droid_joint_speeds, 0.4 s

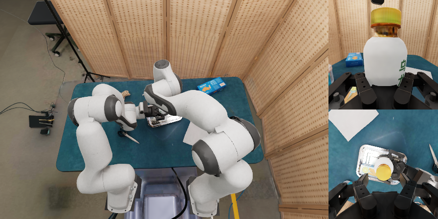R joints 28 1 1 -123 0 124 132, 471 11 257, -1 0 -100, -53 85 0, 68. L joints 11 34 -13 -132 -96 100 120, 476 -14 122, 14 -99 -2, -99 -14 3, 33. Camera -87 -29 1203, 46 3 -88, 4 -100 -1

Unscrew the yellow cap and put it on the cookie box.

[0.00, 0.10, 0.00, -0.08, 0.00, 0.18, 0.00, 0.25, 0.00, 0.00, 0.00, 0.00, 0.00, 0.00, 0.00, 1.00]
